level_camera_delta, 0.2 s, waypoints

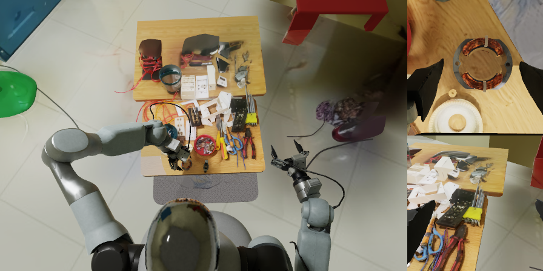R 308 1013 337, -22 28 93, 97 -1 23, 92. L -96 1256 312, 37 91 -21, -49 0 -87, 73. Camera 1285, -1 94 34, 100 1 0

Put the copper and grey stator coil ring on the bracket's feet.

L500502500500500500501
